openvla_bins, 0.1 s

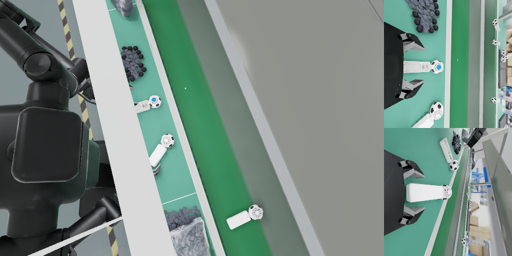R -196 162 1126, 53 -64 56, 82 55 -14, 80. L -286 -153 1093, 56 3 83, 31 92 -25, 79. Camera 1158, 0 -26 -97

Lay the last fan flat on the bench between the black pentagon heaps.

127 128 112 128 128 128 192 128 128 128 128 128 128 192
